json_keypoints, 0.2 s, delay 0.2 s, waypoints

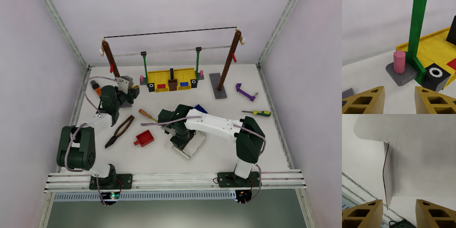R 146 -43 112, -6 -9 -99, 78 -63 1, 30. L 432 196 187, 84 -49 -22, -50 -86 1, 29. Camera -172 10 950, 50 0 -87, -1 -100 -1
{"right": {"points": [152.9, -33.0, 231.4, 126.1, -27.6, 111.9, 165.0, -59.3, 112.2]}, "left": {"points": [331.0, 255.6, 213.6, 419.4, 175.3, 186.9, 444.1, 217.5, 186.4]}}

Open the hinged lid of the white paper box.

{"right": {"points": [151.7, -32.8, 215.0, 126.1, -24.2, 95.4, 165.1, -56.0, 95.3]}, "left": {"points": [330.7, 255.6, 212.4, 419.1, 174.8, 186.6, 444.3, 217.9, 186.2]}}
